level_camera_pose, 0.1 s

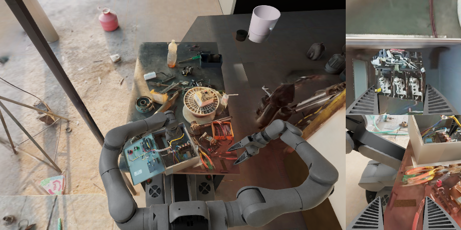R 336 1191 491, -57 81 -14, -23 0 97, 79. L -6 1288 651, 9 99 11, 93 -12 35, 86. Camera 1323, -1 83 56, 100 2 0
R584798373443581486477500597079 L499822413509599511593488535086

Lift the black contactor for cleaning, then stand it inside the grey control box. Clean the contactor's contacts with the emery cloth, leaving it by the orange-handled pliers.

R584798373443581486477500597080 L498823412508599511593489535046
